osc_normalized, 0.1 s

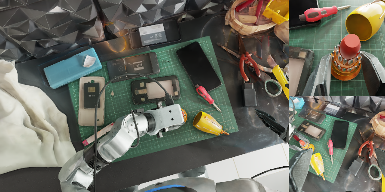R 161 -283 237, 74 32 -59, 36 -93 -6, 82. L 195 -108 37, -1 -80 -60, -100 2 -1, 34. Camera 145 5 822, 16 -5 -99, -27 -96 0

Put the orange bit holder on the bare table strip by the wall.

[0.000, 0.000, 0.000, 0.000, 0.000, 0.000, -1.00, 0.002, 0.002, 0.043, -0.005, -0.001, 0.000, 1.00]
